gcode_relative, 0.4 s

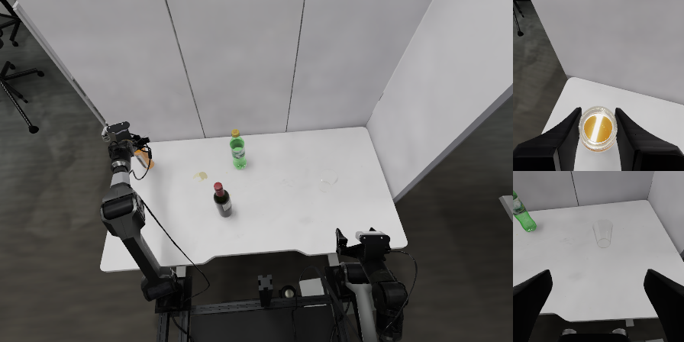R 103 -303 249, 86 3 -51, -2 -100 -9, 99. L 555 478 187, 70 22 -69, 29 -96 0, 34. Camera -136 -6 1068, 51 -1 -86, -6 -100 -3

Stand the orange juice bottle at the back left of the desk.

T2 G91 G1 X-0.7 Y0.0 Z-4.6 A-0.3 B0.2 C0.1 S31.3
